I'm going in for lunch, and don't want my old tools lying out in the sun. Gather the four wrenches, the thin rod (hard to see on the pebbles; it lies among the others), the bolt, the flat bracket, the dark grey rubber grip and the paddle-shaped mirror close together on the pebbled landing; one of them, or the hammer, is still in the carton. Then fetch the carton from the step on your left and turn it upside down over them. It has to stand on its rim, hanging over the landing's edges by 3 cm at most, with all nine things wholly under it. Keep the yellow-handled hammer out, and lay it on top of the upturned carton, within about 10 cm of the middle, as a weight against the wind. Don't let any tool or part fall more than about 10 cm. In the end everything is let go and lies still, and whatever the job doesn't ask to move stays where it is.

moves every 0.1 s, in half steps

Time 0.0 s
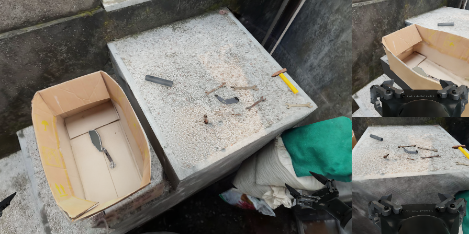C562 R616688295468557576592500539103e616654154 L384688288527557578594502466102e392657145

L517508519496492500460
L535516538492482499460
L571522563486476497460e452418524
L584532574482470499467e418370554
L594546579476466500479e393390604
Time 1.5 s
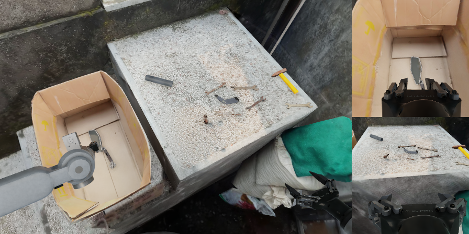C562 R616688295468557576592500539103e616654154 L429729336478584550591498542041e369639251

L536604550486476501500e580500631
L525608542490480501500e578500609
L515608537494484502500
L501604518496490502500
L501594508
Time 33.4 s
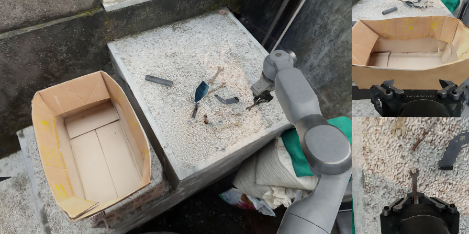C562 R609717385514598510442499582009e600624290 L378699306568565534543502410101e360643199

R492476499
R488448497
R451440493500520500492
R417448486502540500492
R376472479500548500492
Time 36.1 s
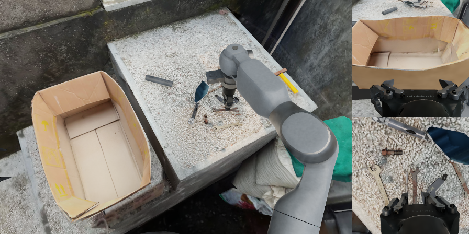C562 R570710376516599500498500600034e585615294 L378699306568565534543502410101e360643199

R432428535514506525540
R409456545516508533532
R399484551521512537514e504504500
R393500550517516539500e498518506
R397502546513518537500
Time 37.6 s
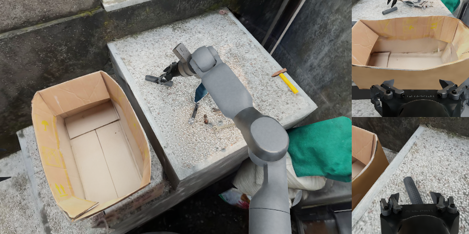C562 R496707409446577535556501583071e570638302 L378699306568565534543502410101e360643199

R493552509e468516504
R504552506
R504540502
R504530500
R502514500
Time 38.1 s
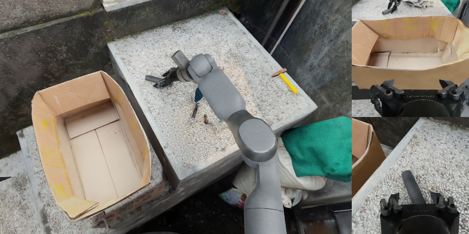C562 R495717410446576535556502583071e566642302 L378699306568565534543502410101e360643199

R500506502
R500504502
hold
R502504500
hold
hold
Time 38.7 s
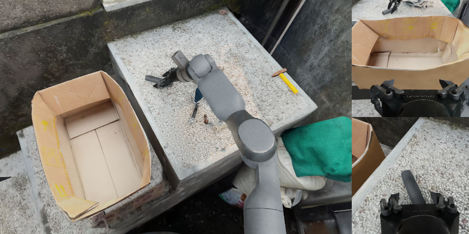C562 R496717410446576535556502583071e566642302 L378699306568565534543502410101e360643199

R502502500500500500460
R502502500500500500460
R500502500500500500460
R500502500500500500460
R500504500500500498468
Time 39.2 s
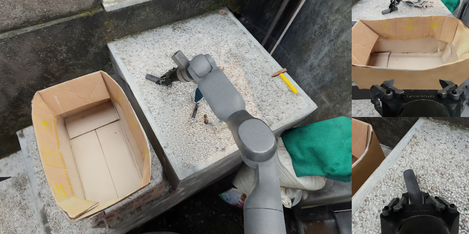C562 R496717411446576536556502583027e566642302 L378699306568565534543502410101e360643199

R500504498500500498473
R500504498500500500473
R502504498498500500474
R508476493
R513448491
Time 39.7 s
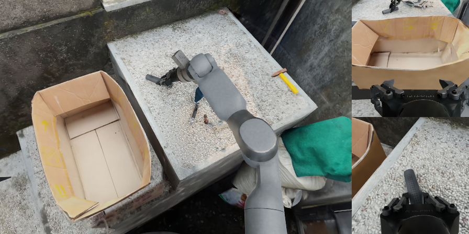C562 R496716410446577534556502583027e566641302 L378699306568565534543502410101e360643199

R531442484502524500490
R544456473502548500490
R546480443498554502490e620478461
R541488435500554502490e592484463
R557500434500558498490
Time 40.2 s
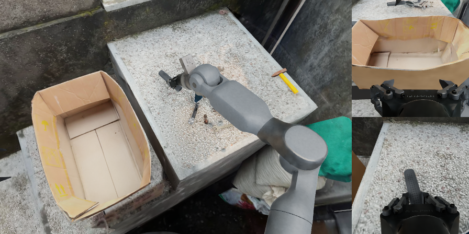C562 R510707403467576556587501550027e591635295 L378699306568565534543502410101e360643199

R565502433498562500490
R554506440498564502490e529492486
R544510449498564500490e500480500
R531528464500532496490
R516548475
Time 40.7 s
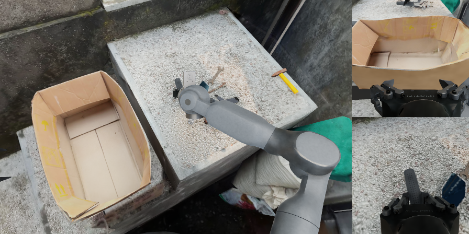C562 R522711392494576564600502507027e597635293 L378699306568565534543502410101e360643199

R519548487
R508534493e498488500
R498510500500500502526e492480503
R500500502502500500526
R502500502502502500523
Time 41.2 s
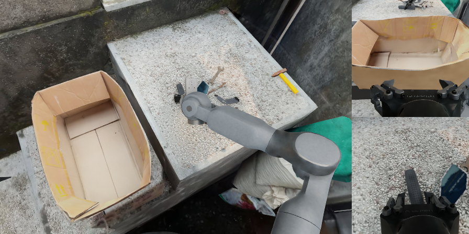C562 R523717391494576564600502507047e598635292 L378699306568565534543502410101e360643199

R502500500500500498508
hold
hold
hold
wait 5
R496472498
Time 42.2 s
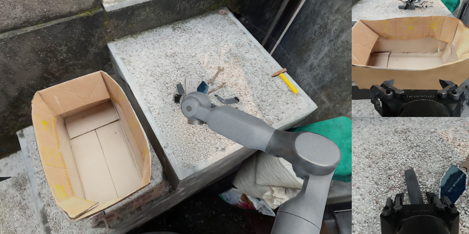C562 R524716390495577564600501507051e598634292 L378699306568565534543502410101e360643199

R494444496
R473436490508482497460
R461448483512464495460
R460476475513452491460
R464486477515446489477e526464478
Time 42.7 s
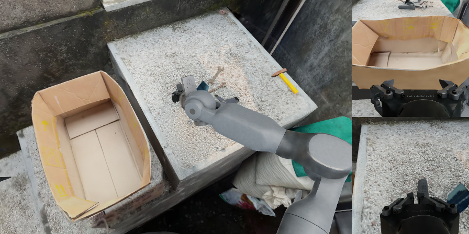C562 R516705387480571567594495534005e602629289 L378699306568565534543502410101e360643199

R462498471513444489492e521462480
R460498471515446489500
R458504469515446489500
R454504469515446489500
R456500471515446489500e496474498
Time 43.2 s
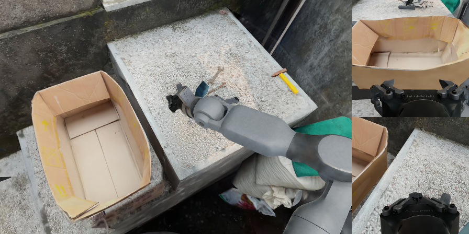C562 R504705380454566560564478574000e605622286 L378699306568565534543502410101e360642199

R456500473515446489500e490474501 Le498488502
R456500475517444489500 Le498488502
R454500475517444489500
R456500475517446489500 L502528504
R454500475515446489500 L504556506
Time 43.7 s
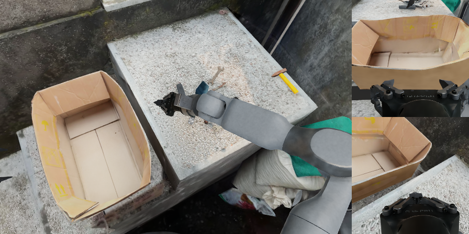C562 R492705373434564540517461591000e599618288 L379703307568565534543503410101e359641201

R456502477515446489500 L508596499
R459502481517446489500 L508616501
R467506484517446489500 L514626501
R471510486517444489500 L514626505
R471536488511464491500 L531602512
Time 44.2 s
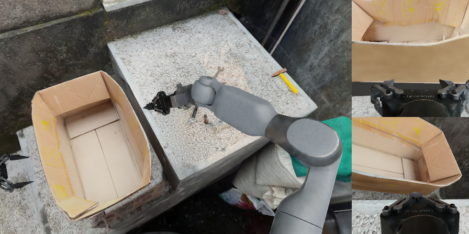C562 R482705367427566515471449581000e589618294 L382728309569564535543503410101e359639209

R469558490504486496500 L541580519
R470562478e483540515 L554548528
R472550480e491536511 L560530526
R471526484 L554510524
R473514482 L550504520
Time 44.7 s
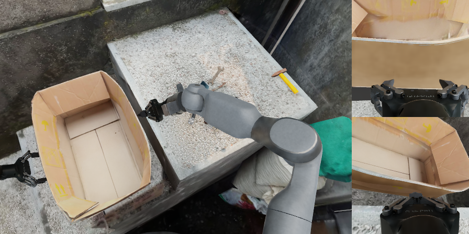C562 R475717365427568512466449579000e584625297 L395740316568565534543502410101e359639219

R483504487 L527502512e501490518
R493502492 L510500505e501490512
hold
hold
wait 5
R496508498 L504500502
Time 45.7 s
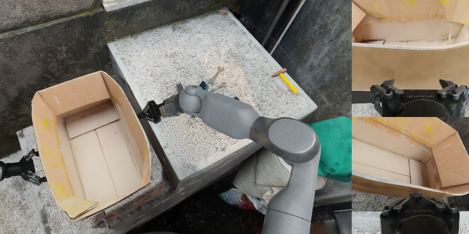C562 R473718363427567512465449579000e583625298 L397740317568565534543502410101e359637221

R490518495 L510502505
R485518491 L515500507
R483510489 L519498507
R481504485 L517494507502502498500
R480504479500496502500 L517492509
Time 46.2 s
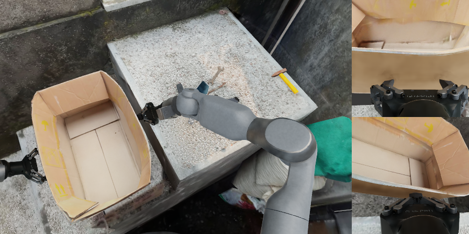C562 R472720363428568513466448579000e582626298 L399740318568565534543502410101e359637221

R476502474498494502500e500512502 L521488513
R472500468496492504500 L525484516504502498500
R469498464496492504500 L527480518508504495500
R467498460494490504500 L530476520508506495500
R467498458494490504500 L530476520508504495500
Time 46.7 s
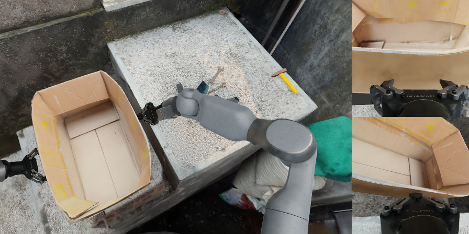C562 R471720363427568513466448578000e583627298 L399740318568565534543502410102e359637221

R467496456494488506500 L530474520508504495500
R467496454494488506500 L530472522510506493500
R466492452494488506500 L532466522510506493500
R466486452494488506500 L532460522510506493500
R467486456496488506500 L534462520510506493500
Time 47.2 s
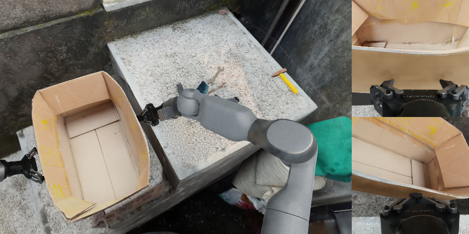C562 R472720361427567511465449578000e583628298 L399740319568564535544503410102e359637221

R465486462496490506500 L535464519508506493500
R463488465496490506500 L539466519508506493500
R463488465496490506500 L539466519508506493500
R461486465496490506500 L540466521508506493500
R461488465496492506500 L538468521508508495500
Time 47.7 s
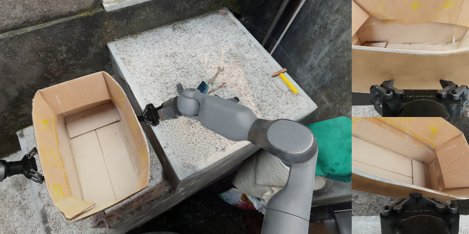C562 R472720361427568510464449578000e583628298 L399740319568564535544503410102e359637221

R461488465496492506500 L538468521510508495500
R461486465496492506500 L538466521510506493500
R461488463496490506500 L537466519508506493500
R461488463496490506500 L537466519508506493500
R461488465496492506500 L537466519508506493500
R461486465498492506500 L537466519508506493500
R461488465498490506500 L537466519508506493500
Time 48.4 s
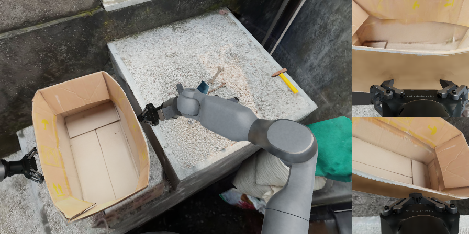C562 R472720361427567511465449578000e583628298 L399740319568565535544503410102e359637221

R461488463496490506500 L537466519510508493500
R463488463496490506500 L537466519510508493500
R461488463496490506500 L537466519508506493500
R461488463496492506500 L537468519508506493500
R461488465496492506500 L537468519508506493500
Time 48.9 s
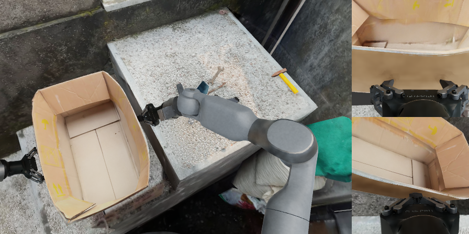C562 R472720361427568511464449578000e584627298 L399740319568564535544503410102e359638220

R459474459499496508500 L531454516508506493500
R455462455501500508500 L527440514508504495500
R452432449503496512500 L521412511512504499500
R452410445505488514500 L519390507516504499500
R458400449505486514500 L525378512522506500500
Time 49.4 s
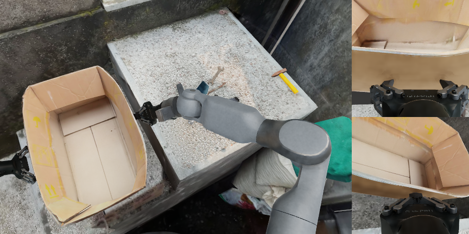C562 R469708359424563516469444576000e588622295 L396728317566565538545507411102e359639209

R466400450503486512500 L529382514524506502500
R472402448503486512500 L535380514526506504500
R474402446505484512500e529478482 L537380511529508508500
R476404444503484512500e529480480 L537380509533508510500
R476402444503486512500 L539380509535508510500
